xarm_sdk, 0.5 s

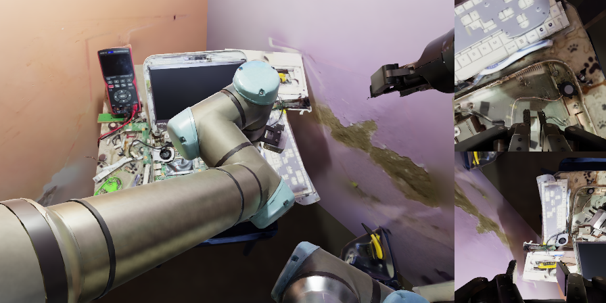R 359 -339 361, 38 0 -93, 0 100 0, 50. L 390 -117 55, 0 0 -100, -92 40 0, 10. Camera 71 6 767, 44 -13 -89, -14 -99 8
right.set_servo_cartesian([358.9, -339.5, 360.7, 179.7, 22.3, -180.0])
right.set_gripper_position(489)
left.set_servo_cartesian([390.0, -117.4, 54.9, -179.9, -0.2, -113.8])
left.set_gripper_position(100)

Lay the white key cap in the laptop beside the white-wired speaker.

right.set_servo_cartesian([359.0, -339.7, 360.9, 179.7, 22.3, -180.0])
right.set_gripper_position(484)
left.set_servo_cartesian([392.1, -117.7, 28.9, -179.9, -0.2, -113.7])
left.set_gripper_position(1)
